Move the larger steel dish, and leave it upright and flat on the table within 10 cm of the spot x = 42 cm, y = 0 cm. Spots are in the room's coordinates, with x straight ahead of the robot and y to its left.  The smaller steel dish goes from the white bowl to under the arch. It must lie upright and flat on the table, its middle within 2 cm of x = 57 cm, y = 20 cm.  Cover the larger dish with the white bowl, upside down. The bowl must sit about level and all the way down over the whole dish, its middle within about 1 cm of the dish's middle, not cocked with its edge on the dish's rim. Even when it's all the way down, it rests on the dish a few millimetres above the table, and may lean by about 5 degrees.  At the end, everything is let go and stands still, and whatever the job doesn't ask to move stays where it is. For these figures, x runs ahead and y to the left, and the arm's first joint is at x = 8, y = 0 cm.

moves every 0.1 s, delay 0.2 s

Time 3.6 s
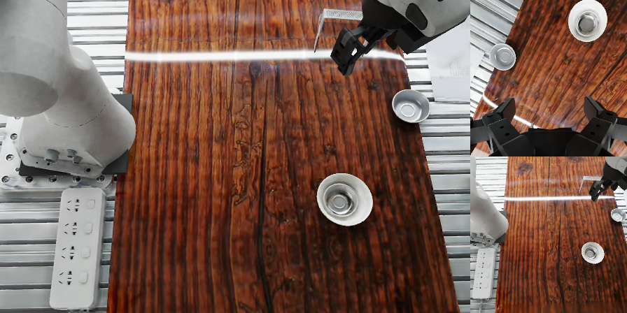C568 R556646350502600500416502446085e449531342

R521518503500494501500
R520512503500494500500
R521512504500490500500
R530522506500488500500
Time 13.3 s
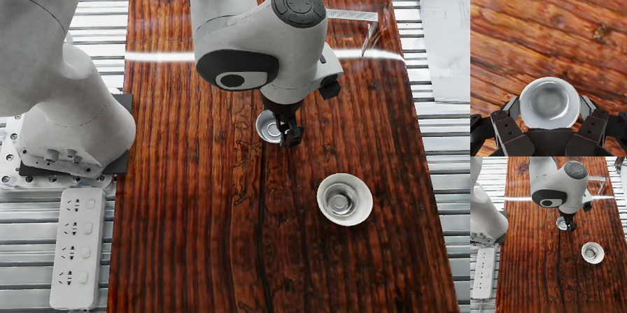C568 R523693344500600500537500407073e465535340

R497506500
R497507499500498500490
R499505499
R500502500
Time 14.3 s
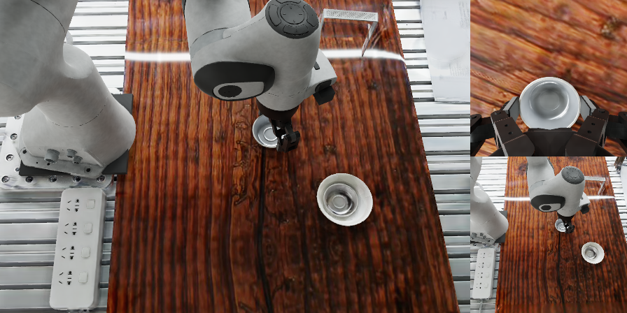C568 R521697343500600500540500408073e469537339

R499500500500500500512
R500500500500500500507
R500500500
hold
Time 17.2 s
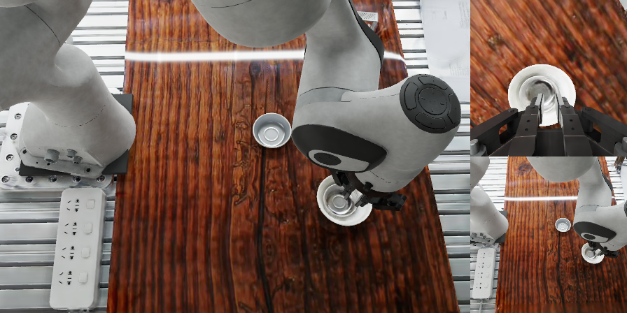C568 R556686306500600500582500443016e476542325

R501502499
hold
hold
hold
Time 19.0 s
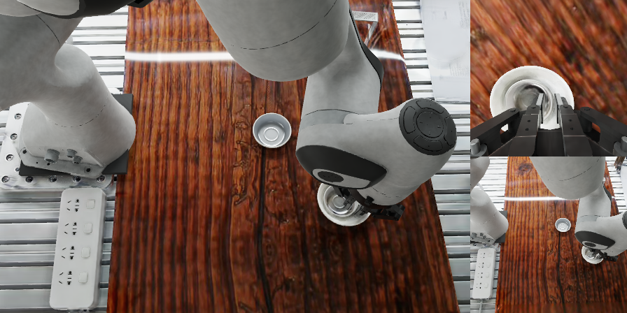C568 R557695304500600500583500445011e482547322

R499501501500500500491
R500501501500500500491
hold
hold
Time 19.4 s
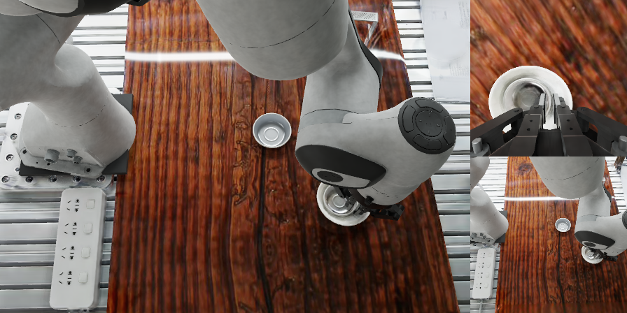C568 R557694304500600500583500444009e482547322

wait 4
R500497500
R500493500
R500483500
R500474500
R500466500
R499462500500500500494
R499476500
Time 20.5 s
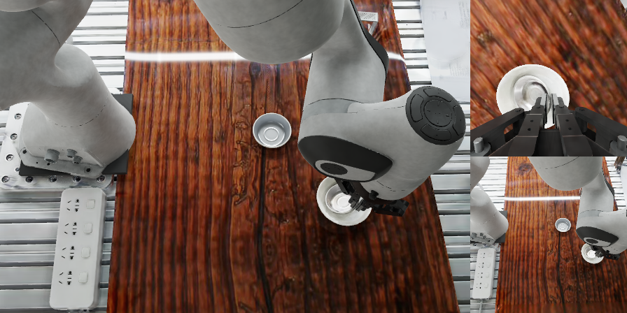C568 R557687304500600500583500444005e478544324

R499492500
R500504500
R502501499
R502496499
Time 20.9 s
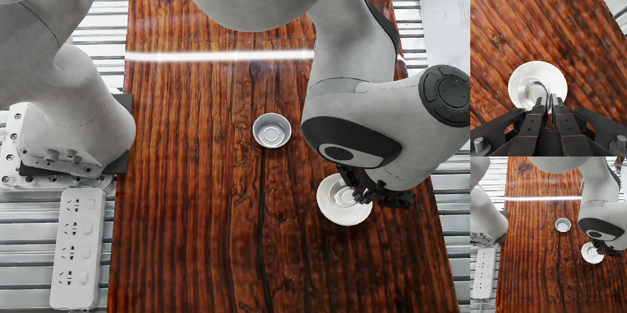C568 R557680304500600500583500444005e473540327

R501497499
hold
hold
hold
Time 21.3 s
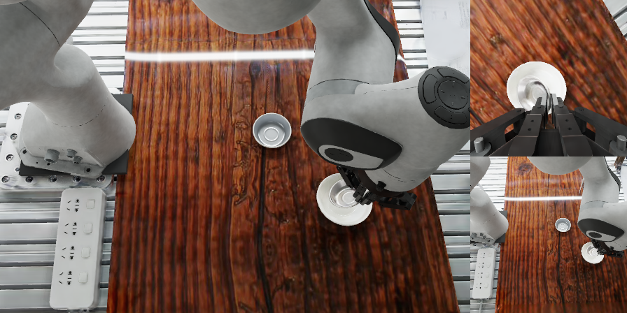C568 R557680304500600500583500444005e473540326

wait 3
R500498515503505500496
R500496530505509500496
R499494540506510500496
R498496522503506500496
R498499519503506500496
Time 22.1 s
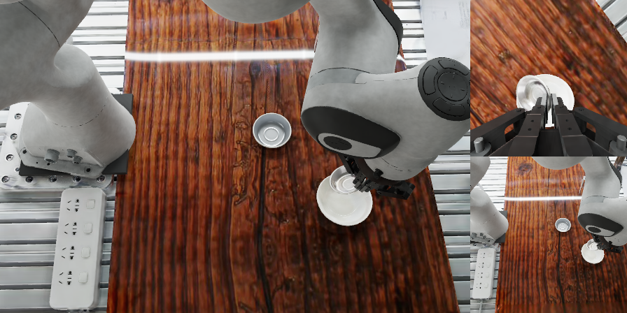C568 R558679312500600505578503437005e472540328

R498501525504509501496
R499500540506510501496
R499498527503506500496
R499498521503507500496
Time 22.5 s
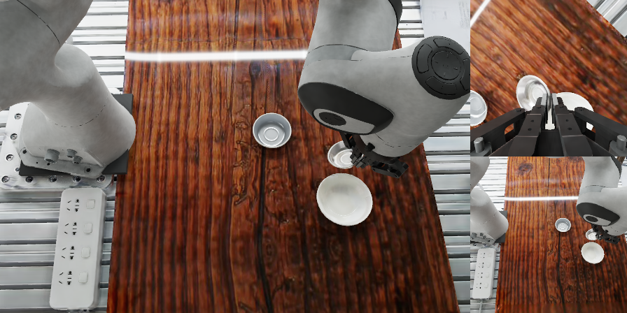C568 R557679323501599511570507429005e471539330

R499500526504510501496
R499501539506510501496
R500500526503506501496
R499500520503506501496
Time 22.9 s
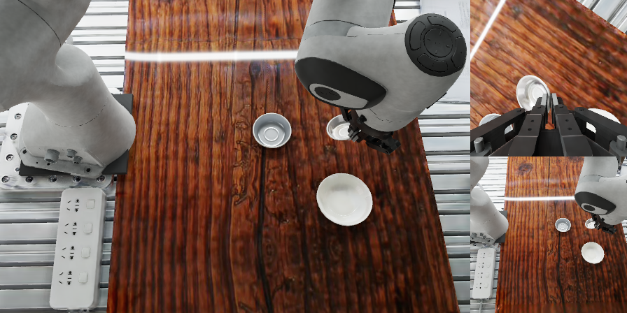C568 R557678335501599517561513422005e471538333

R499500526504509502496
R499500539506510502496
R499500526504506501496
R500502521503507501496
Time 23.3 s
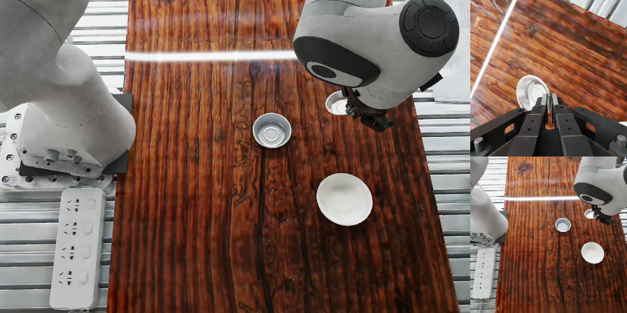C568 R557678347501597523551519416005e471538335

R499503525504509502496
R500503539506510502496
R500502525504506501496
R500507518504507502496
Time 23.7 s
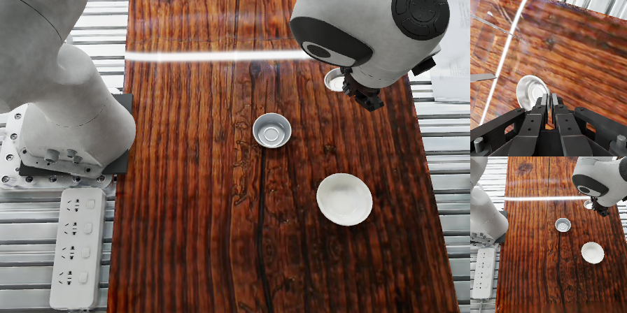C568 R556679359502596529540526412005e472538337

R500511524506511504496
R501511528505509503496
R502512525505511503496
R501514521507514505496
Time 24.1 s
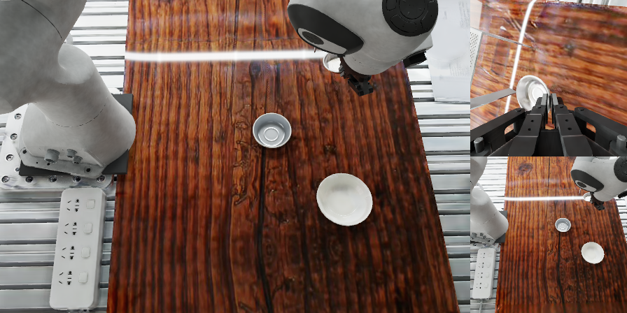C568 R556681370502593536527534410005e476540337

R501512514506508503496
R502511511505508503496
R502510511507512505496
R500510511506508504496
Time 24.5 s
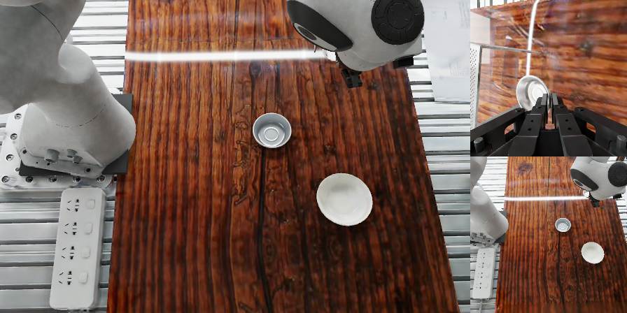C568 R556686377503590543511543410005e482544336

R501511508504506503496
R501508507503506503496
R501508508503505502496
R501508505
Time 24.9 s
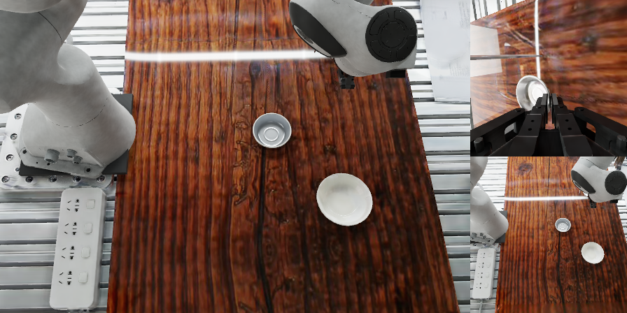C568 R557690381503587550498550413005e486547334

R501506503
R501506504
R501505503
R500506503
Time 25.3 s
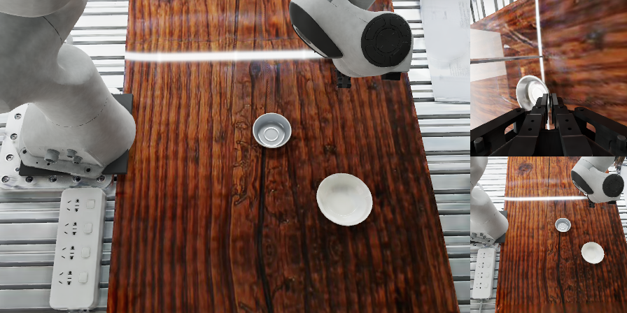C568 R557693384504586551494552415005e488549333

R500506503
R501506503
R501504502
hold
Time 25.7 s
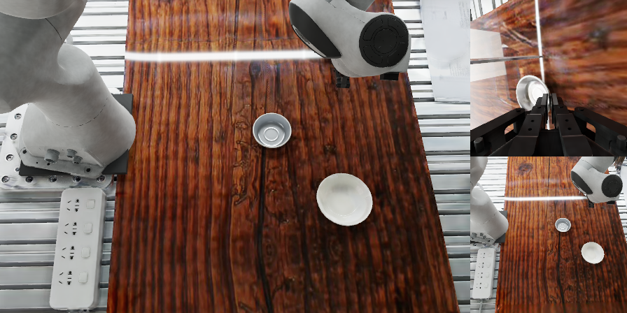C568 R557695385504586551494552415005e490551333

hold
hold
R500501500500500500514
R500500499500500500511
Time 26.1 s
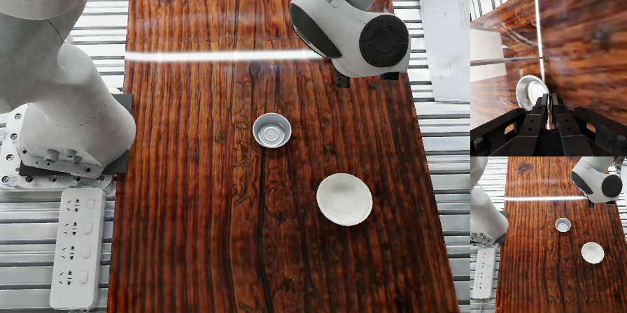C568 R557695385504586552494552415005e491551333

R500500499500500500510
hold
hold
hold
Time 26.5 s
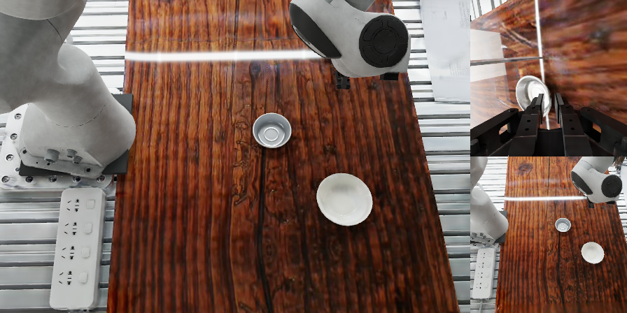C568 R557695385504586551494552415015e491551333

R499487490500501500511
R498474480500501500511
R495472470500502501509
R494482467500503501500
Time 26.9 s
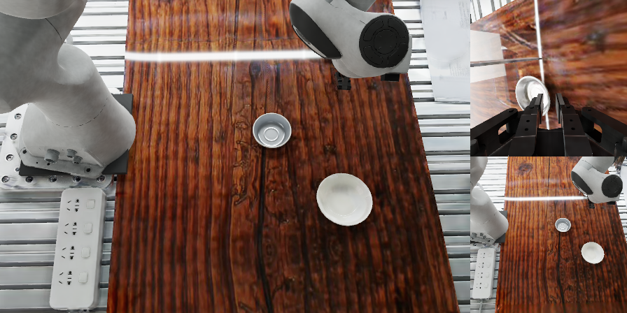C568 R557693383505586551494551414021e489550333

R494492467500503501500
R495493467500503500500
R495492466500503500500
R494496466500504500500
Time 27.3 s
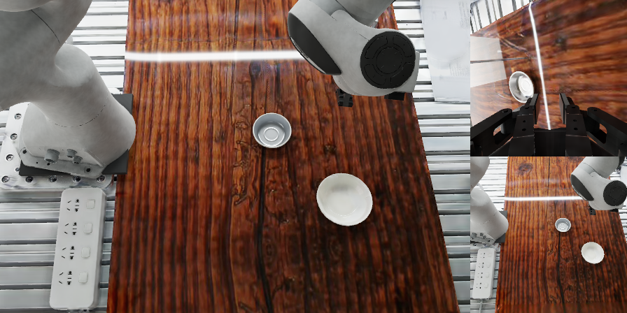C568 R556686369507586551489551415026e480543332

R495499480
R496499480500502500500
R496498475500502501500
R495497463500504501500
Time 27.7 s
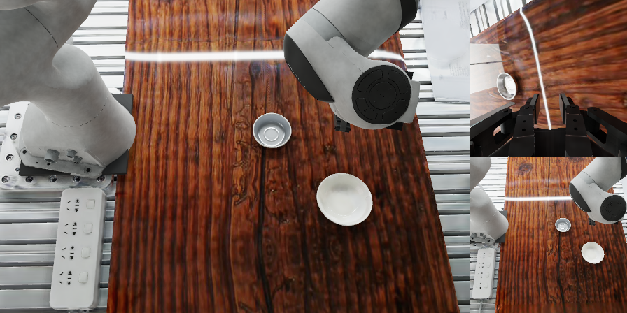C568 R554684357509586550485551415026e476541329

R496498477
R497499481500501500500
R496499477499502500500
R494498462499504500500
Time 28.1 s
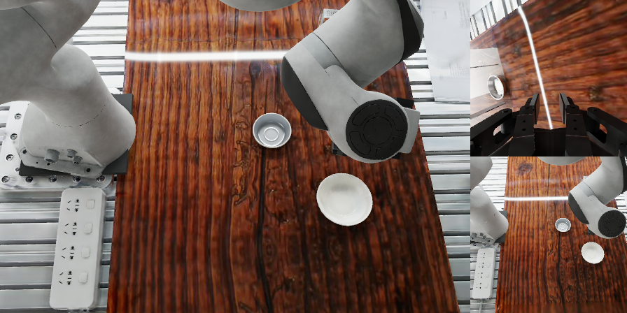C568 R553684345511586550482551416026e473540327

R495499476
R497499481500501501500
R498499476500503501500
R495498462500504501500
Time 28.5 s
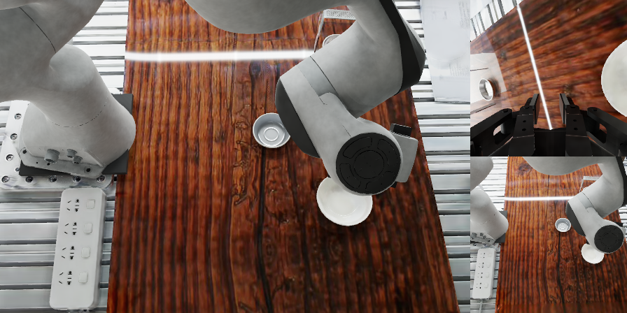C568 R551683334513586549478551417026e472540325

R495499477
R497499481500501500500
R498499477499503500500
R495499462500504500500
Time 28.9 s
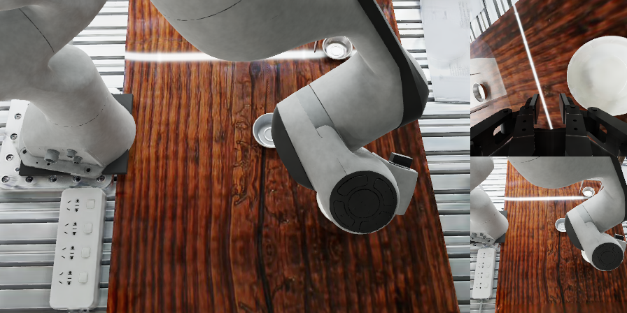C568 R550683323515586548475551418026e470540322

R496499477
R498500481501501501500
R498501477499503501500
R496500467499504501500
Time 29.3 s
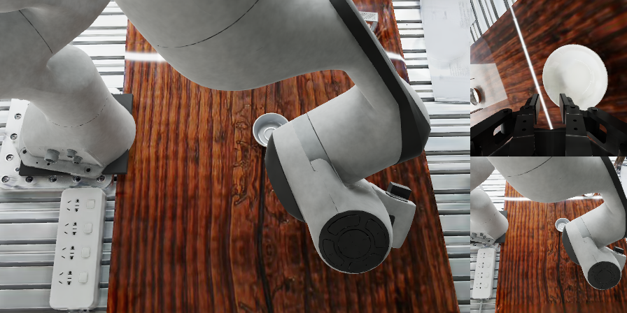C568 R548682312517586548472551419026e470540319

R495500476
R499504486501501500500
R500507488
R499508487500502500500
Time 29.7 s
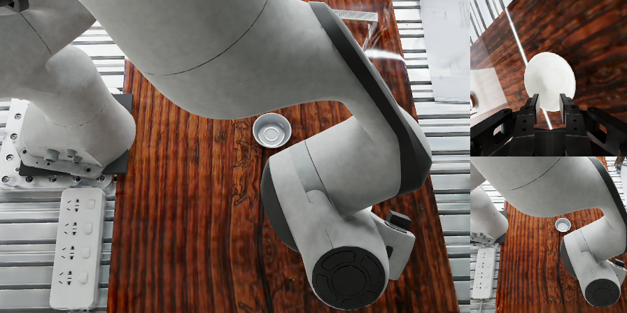C568 R547682301519587546468550420026e469541316

R499506489
R500503493
R500504493
R499504492500501501500
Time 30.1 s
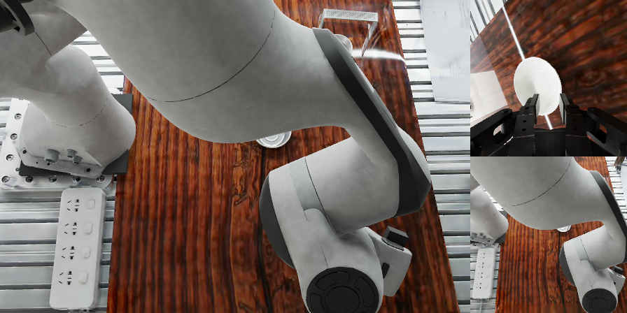C568 R547685297520586546466550420026e471543313

R499504493
R499503494
R500502496
R499501498
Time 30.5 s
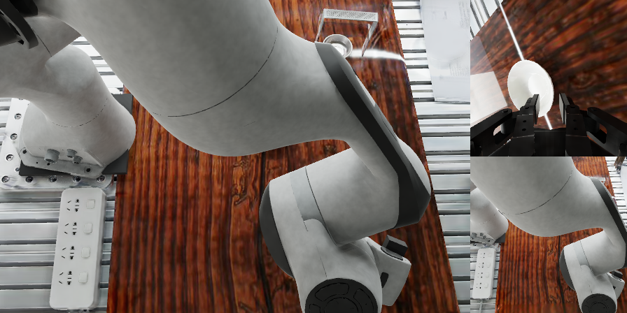C568 R547686294520587546465550421026e471544312

hold
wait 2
R501507503500501500500
R503513505
R504516507
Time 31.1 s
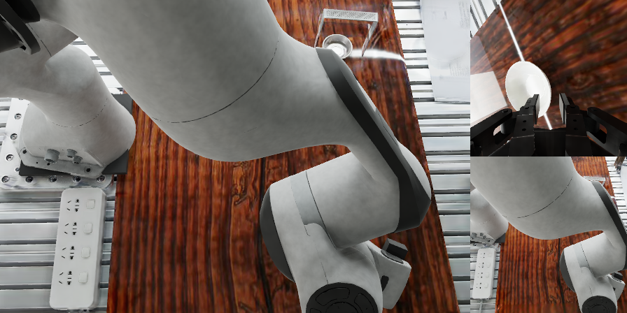C568 R547687293520587546465550421026e472545311

R504514507
R503505503500500499473
R502501501500500500473
R501500499500500500476
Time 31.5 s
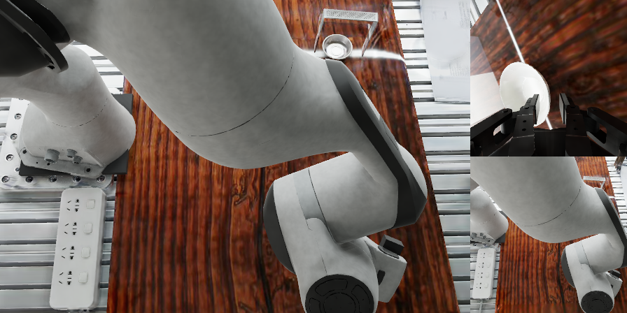C568 R548692296520587546465550421025e475547309

R500500500500500500485
R500500500500500500494
hold
R500495500
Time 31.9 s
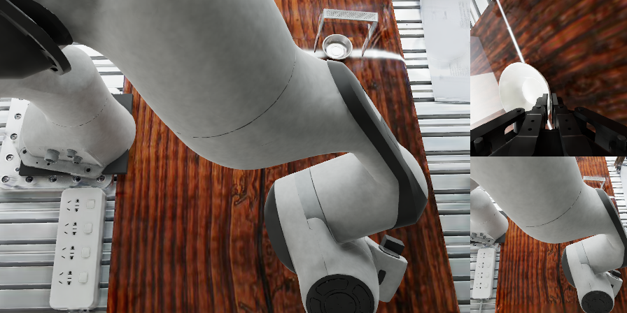C568 R548692296520587546465550421005e475547310

R500491500
R500481500
R499476501
R499484501
R498495501
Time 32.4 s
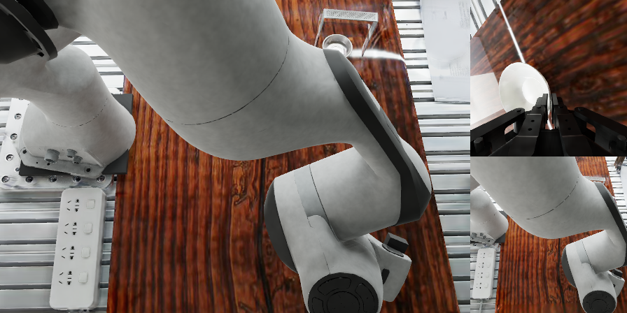C568 R548688296521587546465550421004e473545311

R499503500
hold
hold
hold
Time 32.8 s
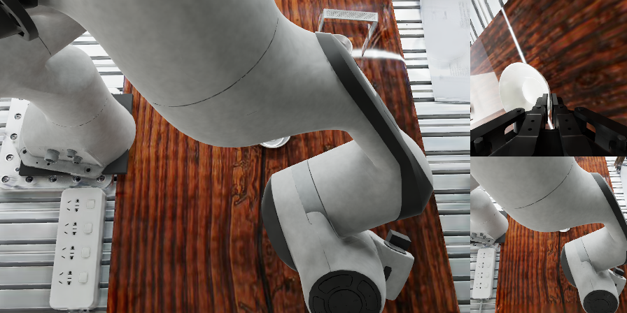C568 R548685296520587546465550421004e471543313

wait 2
R496490506494504503496
R493481512488508506496
R490473521485509507496
R489475521486510508496
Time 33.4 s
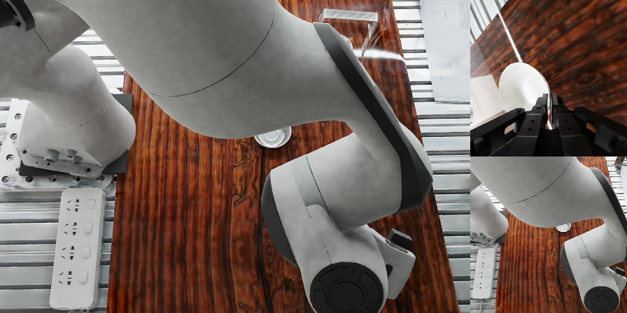C568 R547683296520589540460545420004e469542316

R487480516487510509496
R486481516487509509496
R487481521487509509496
R486483521487510510496
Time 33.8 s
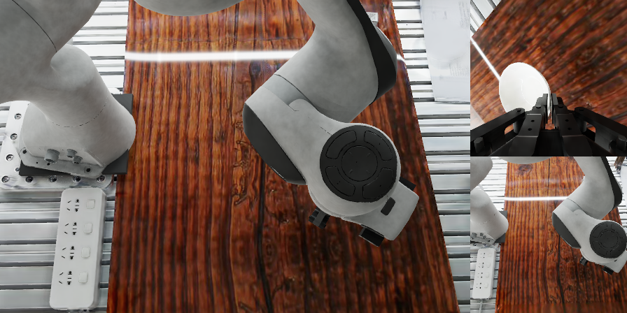C568 R543673305513597519445523420004e459534331

R486487520487510511496
R487488520488509511496
R488491519489509511496
R488492520489510511496
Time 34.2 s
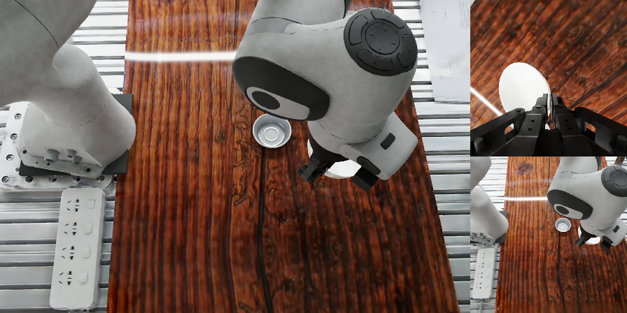C568 R538666314500600500432500427004e450531340

R490495518489510511496
R490496518489509512496
R491499516491509513496
R493500515491509513496
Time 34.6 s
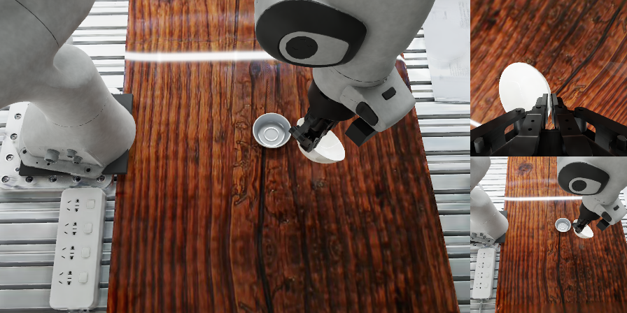C568 R532663322482597485424477439004e449531343

R493501514492509513496
R493500515492509513496
R494501514493510513496
R495502512493509514496
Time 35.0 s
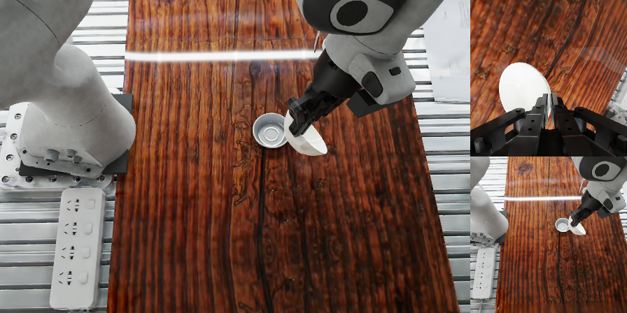C568 R528663329462590477423456454004e458533341

R495504511493509515496
R496504511493509515496
R496503511495509514496
R496503509495510514496
